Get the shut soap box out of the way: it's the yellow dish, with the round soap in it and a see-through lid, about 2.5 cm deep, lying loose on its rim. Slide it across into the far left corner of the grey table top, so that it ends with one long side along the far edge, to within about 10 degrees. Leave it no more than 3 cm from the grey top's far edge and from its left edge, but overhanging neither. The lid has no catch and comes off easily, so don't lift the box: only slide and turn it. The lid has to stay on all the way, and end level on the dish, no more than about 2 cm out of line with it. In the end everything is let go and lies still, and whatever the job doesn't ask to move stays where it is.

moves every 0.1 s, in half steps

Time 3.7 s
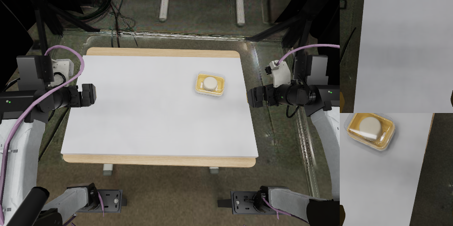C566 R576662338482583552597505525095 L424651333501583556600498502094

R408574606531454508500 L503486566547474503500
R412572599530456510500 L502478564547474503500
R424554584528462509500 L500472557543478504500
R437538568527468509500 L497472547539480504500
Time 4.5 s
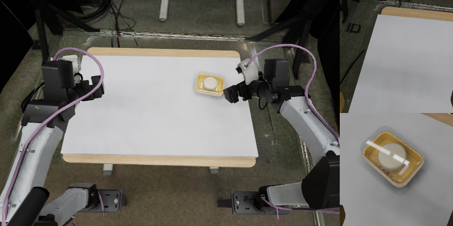C566 R560680356463573558586504550095 L426655344489568573599500515094

R485498501503492503500 L494474504513494500500
R485500499501492503500 L496476505511496499500
R487500500501494503500 L497480503509496499500
R492504499 L497488501
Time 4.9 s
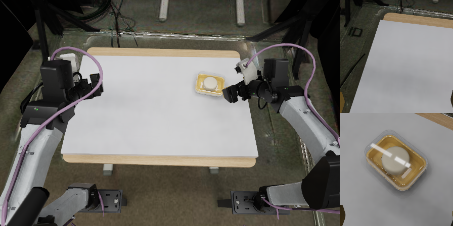C566 R559679356461572558585504553095 L425652344488565575599499517094

R496504499 L499494502
R499504497 L500496500
R501504498
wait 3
R502526507504500501500
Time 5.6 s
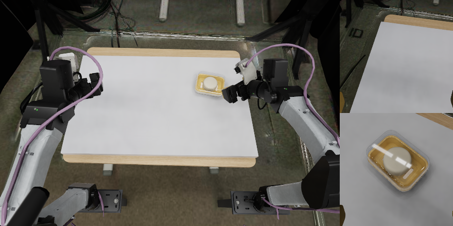C566 R558680356460571558585504553095 L425652344487564576598499517094

R501552515507500504500
R500584525510498508500
R503596537514498509500
R501588549522500509500
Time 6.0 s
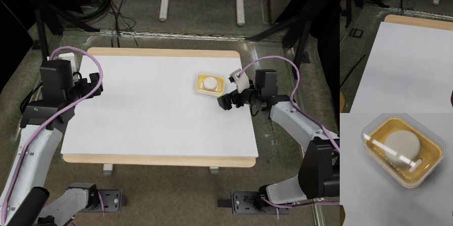C566 R557698356457572555583508555095 L425652344487564576598499517094

R500576557529500508500
R499556565532502506500
R498542569532504506500
R497532560525504506500
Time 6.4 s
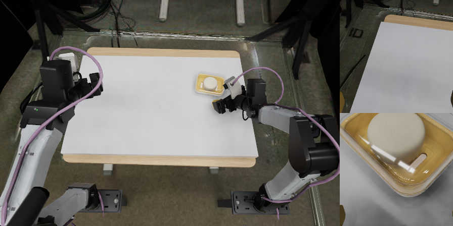C566 R556713362455567560583505556095 L425652344487564576598499517094

R494530549517504506500
R491520539509504503500
R490514537505504504500
R482496541505504504500
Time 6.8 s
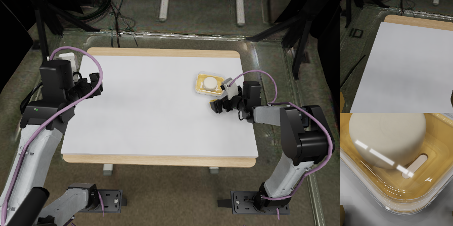C566 R555719365455565561583504556095 L425652344487564576598499517094

R480492542
R479494537501500503500
R480494534500496500500
R480498529498486499500
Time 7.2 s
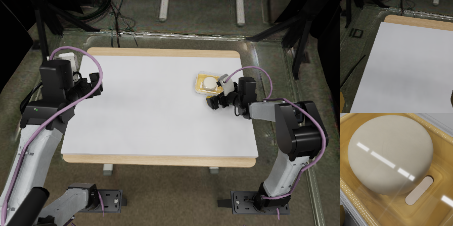C566 R551719371453563561581504558095 L425651344487564576598499517094

R475500523496474501500
R461500523496462501500
R453502522495454503500
R439500526497452503500
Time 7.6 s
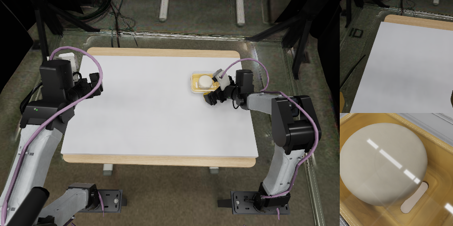C566 R546719376443563553571504570095 L425651344487564576598499517094

R428500527497452503500
R406498522497460501500
R391496519497468501500
R380494507499486504500
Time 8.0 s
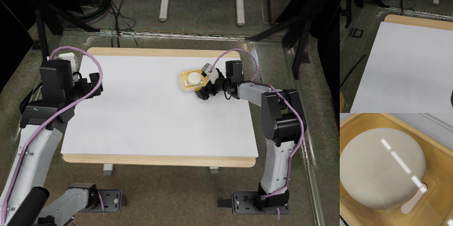C566 R532718381434562543556503583095 L425651344487564576598499517094

R380494500499500504500
R386496496497516503500
R392496502499530502500
R397498506499538502500
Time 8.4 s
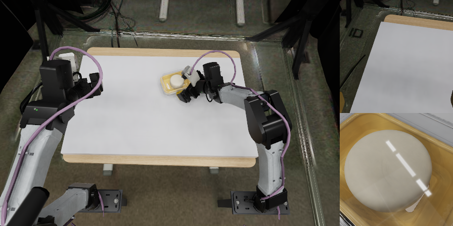C566 R511718377434562542557504582095 L425651344488564576599499517094

R401500507499542502500
R401502512497540501500
R399500517497538501500
R398500523498532499500
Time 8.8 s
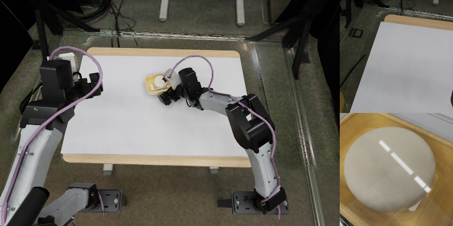C566 R491719376440562550566503575095 L425651344488564576599499517094

R398504521498526499500
R410504523496518499500
R420504524496514499500
R439502524498510499500
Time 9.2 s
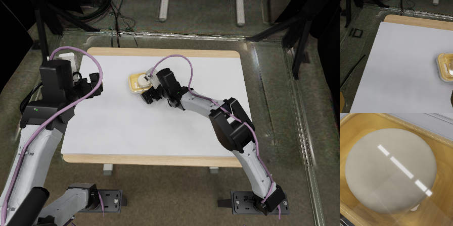C566 R473719378441561552568504573095 L425651344488564576599499517094

R452500524498510499500
R466496520500508500500
R474490521503508503500
R507486504505506504500
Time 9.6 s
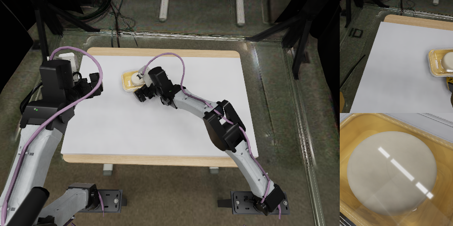C566 R467719380441560553569503573095 L425651344488564576599499517094

R537480491505506504500
R583476471502506501500
R621472458495508496500
R651466457492510491500 L522508509498494499500
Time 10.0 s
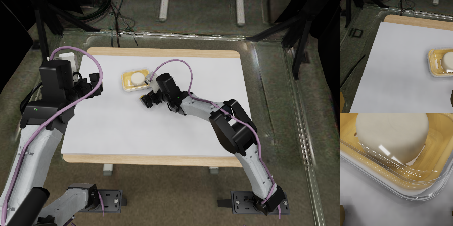C566 R478719371442562552569504573095 L425651344488564576599499517094

R667460467492514491500 L544518519496488501500
R671450474492516491500 L582536538494476500500
R664442474494514494500 L597560549490462499500
R657428476496512494500 L606578554488452498500
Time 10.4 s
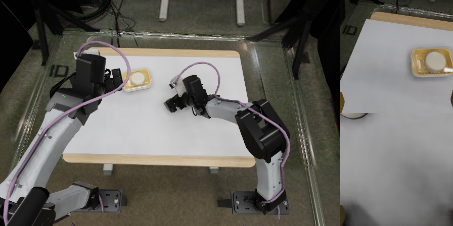C566 R506718365450570551575505566095 L443656351486567573598499520094

R654422473497512495500 L603582553490444499500
R654424473497512495500 L597584551492440499500
R656432469496512494500 L594588548494440500500
R650442466494510494500 L585596541493442502500
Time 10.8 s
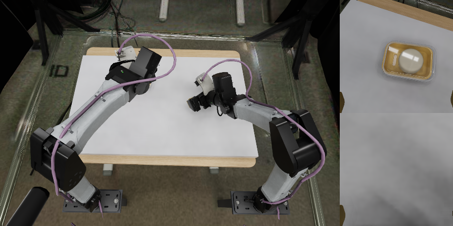C566 R532708361456573553580505560095 L466668361474571565592497540094

R646450460494508494500 L580602533492446504500
R618460461494504494500 L556590521492454506500
R595468462494502494500 L537578508493462508500
R551478473 L502550494494472511500
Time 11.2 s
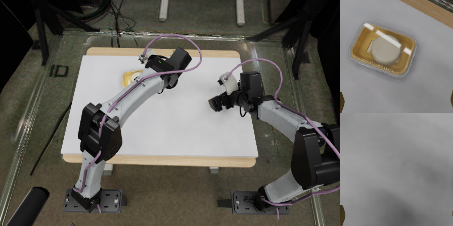C566 R552703357462575554584504554095 L481680368466574558583495556094

R524486478 L483530488496480513500
R507488485 L472520484495488515500
R505486491 L477518488495492515500
R506482494 L480520491495494515500
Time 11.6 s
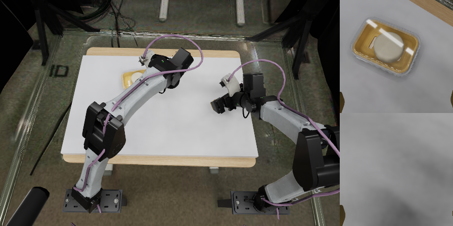C566 R553704356461577551583504556095 L481681367463574556580495560094

R508482496 L479518493495494515500
R505482497 L485518495496496513500
R503488499 L489516496497498509500
R502494501 L494510498
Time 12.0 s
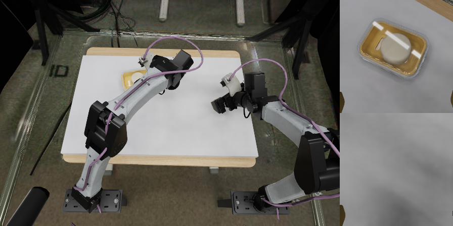C566 R553701355461576552583504556095 L478683366458573554579500561094

L496504499
L499504497
L499506497
L501504498
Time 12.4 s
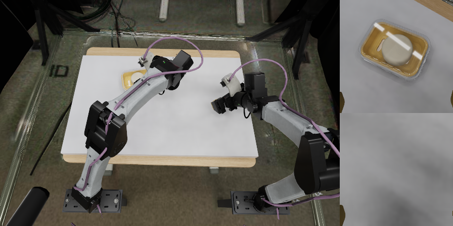C566 R553701355461576551582504556095 L478683366457573554579500562094

hold
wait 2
L503524509504496501500
L504548518507490504500
L503582528510486509500
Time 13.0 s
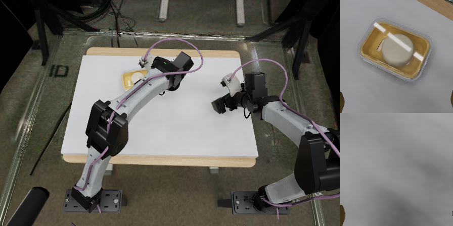C566 R553701355461576551583504556095 L478685367456572554578501563094

L506608534511482510500
L504608537515484507500
L503598541518484504500
L498576539519488500500
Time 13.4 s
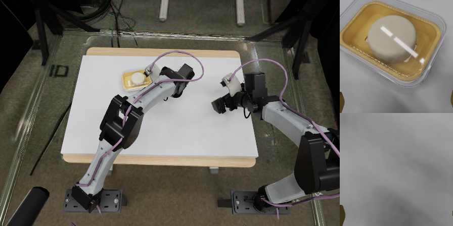C566 R553701355461576551583504556095 L478704371448567552573504568094

L494564538517492499500
L489548534513496498500
L479538531509496499500
L467528529
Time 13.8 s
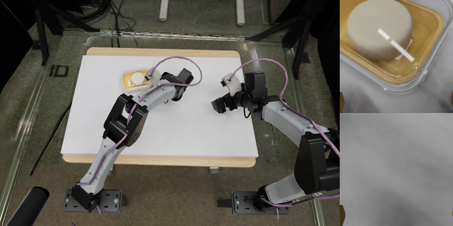C566 R553701355461576552583504556095 L478714374447565555571499570094

L461522529501498503500
L461514527
L464506526
L468500525
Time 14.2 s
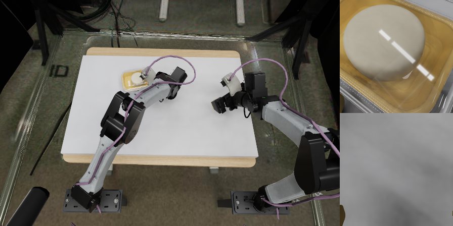C566 R553701355461576552583504556095 L473717377446564554570499571094

L471496524501504503500
L470490526502508501500
L468488527503512499500
L456484532499518497500
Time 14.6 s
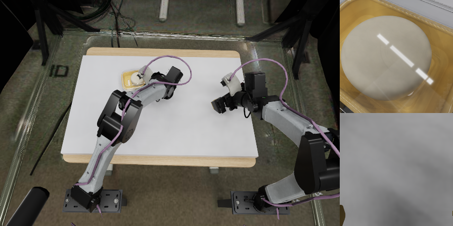C566 R553701355461576552583504556095 L469717380446562557572499569094

L447480539499522497500
L430478546499528497500
L420476551501532498500
L408474556499534497500
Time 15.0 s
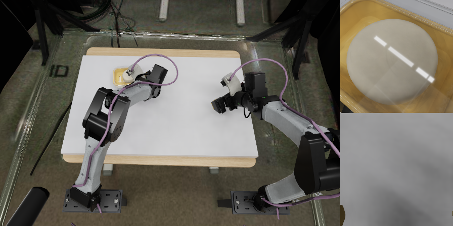C566 R553701355461576552583504556095 L456717384451562561578501562094

L404474561499534497500
L403478565499532497500
L405478563500528500500
L409480565500524500500
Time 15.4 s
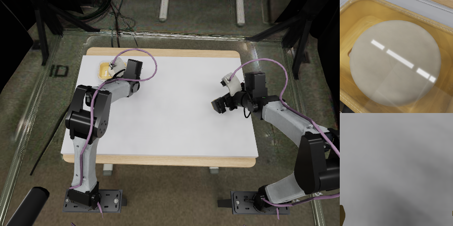C566 R553701355461576552583504556095 L438717391456564563583502555094

L413480564501518498500
L424482565503514499500
L431482568505510497500
L449484565505508497500
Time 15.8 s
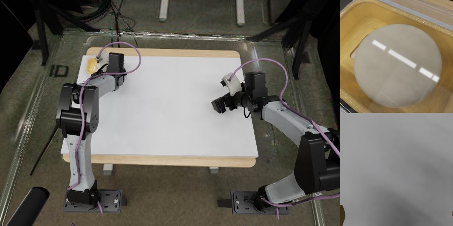C566 R553701355461576552583504556095 L425716397457565563584504554094

L460486558506508496500
L472486546508506496500
L480486535508504496500
L506490508508502496500
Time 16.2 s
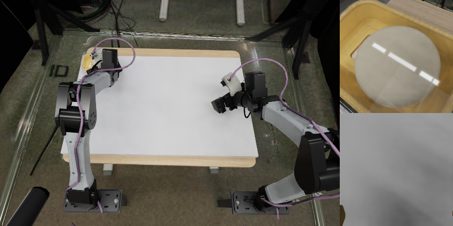C566 R553701355461576552583504556095 L419716402457565563584503554094

L525492487506502496500
L551478449499502496500
L569452420494502494500
L561398425492506493500
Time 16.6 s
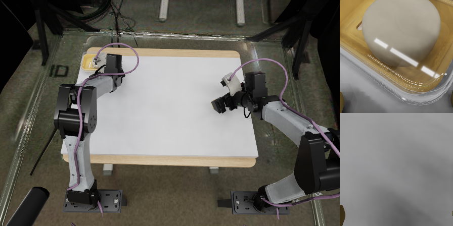C566 R553701355461576552583504556095 L425716393458568560584505553094

L539344452499506489500
L501310477504502487500
L478306482501498485500
L475342487497500484500
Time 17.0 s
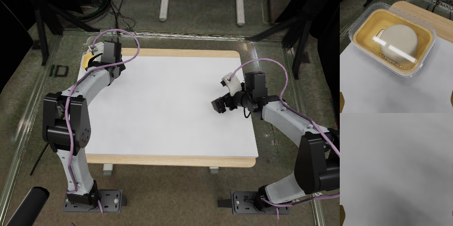C566 R553701355461576552583504556095 L427691389460569560585503553094

L478386482492500487500
L488442479489502488500
L497470482492504491500
L503478491499504491500
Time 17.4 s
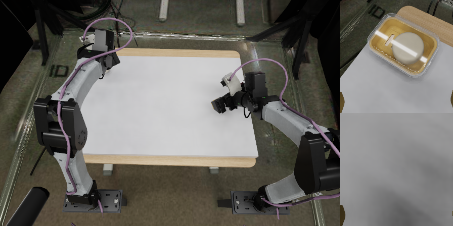C566 R553701355461576552583504556095 L425683387461574555585505553094

L502472501505504491500
L503468505509502492500
L502466507509502492500
L501464509511502493500
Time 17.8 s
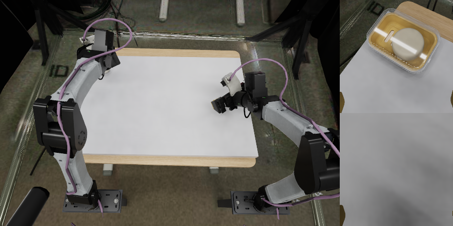C566 R553701355461576552583504556095 L425684386463575554585505552094

L499466508510502495500
L499472508508500496500
L502484507
L503496505
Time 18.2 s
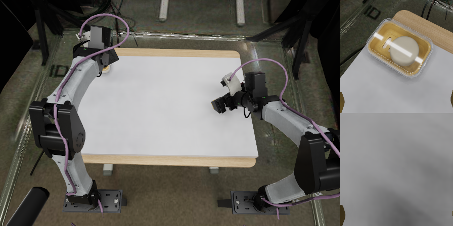C566 R553701355461576552583504556095 L425679387465574558585500552094

L502506501
L500508500
L500508500
L500508500
L500508500
L500508500
L500508500
L500508500
L500506500
L500506500
L500506500
L500506500
L500506500
L500506500
L500506500
L500506500
L500506500
L500506500
L500506500
L501504498
hold
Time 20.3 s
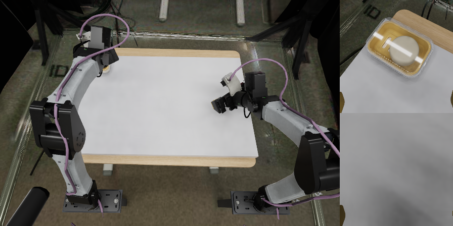C566 R553701355461576552583504556095 L425679387465574557585500552094

hold
hold
hold
hold
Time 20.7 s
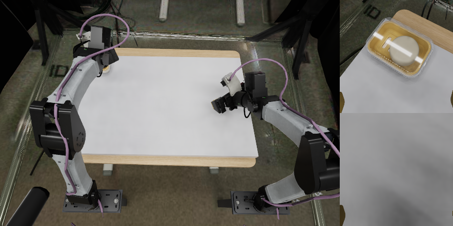C566 R553701355461576552583504556095 L425679387465574557585500552094

done
